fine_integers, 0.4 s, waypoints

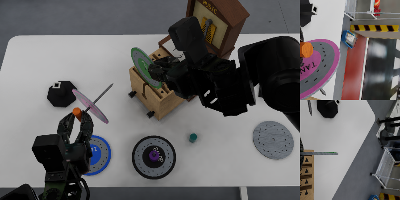R 512 -10 287, 60 50 -63, 64 -77 0, 4. L 412 187 208, 93 6 -37, 9 -99 6, 20. Camera 139 -4 858, 44 1 -90, 0 -100 -1
51162,-1037,28725,-24344,-8847,-11674,394,41192,18676,20774,-25947,-1683,-17566,1972

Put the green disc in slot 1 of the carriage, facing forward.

51143,-1335,28594,-24310,-8862,-11738,0,41196,18674,20785,-25942,-1675,-17565,0
